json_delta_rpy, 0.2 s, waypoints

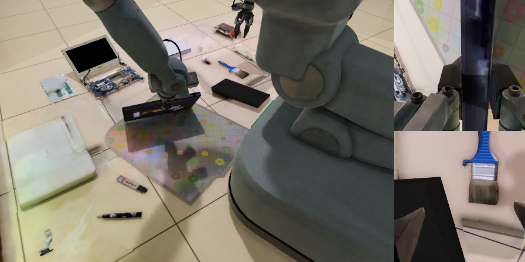R 389 -475 190, -1 31 -95, -12 -94 -30, 77. L 393 95 145, 49 -34 -80, -66 46 -60, 17. Camera -158 628 775, 41 -56 -72, -81 -59 0

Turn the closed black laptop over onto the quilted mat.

{"right": {"position": {"x": 0.1, "y": 0.1, "z": 0.0}, "grip": 0.77}, "left": {"position": {"x": -25.1, "y": 11.6, "z": -20.4}, "rotation": {"roll": -5.3, "pitch": -6.3, "yaw": 0.2}, "grip": 0.00}}
